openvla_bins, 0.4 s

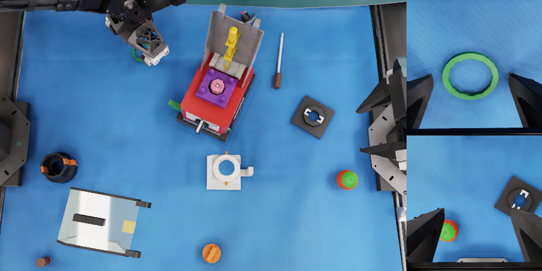R 265 -10 584, -51 19 84, 1 -97 23, 60. L -144 -200 840, -2 23 97, 72 68 -14, 67. Camera 790, 1 -22 -97

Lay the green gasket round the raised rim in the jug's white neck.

128 128 128 128 128 128 222 128 128 128 128 128 127 49
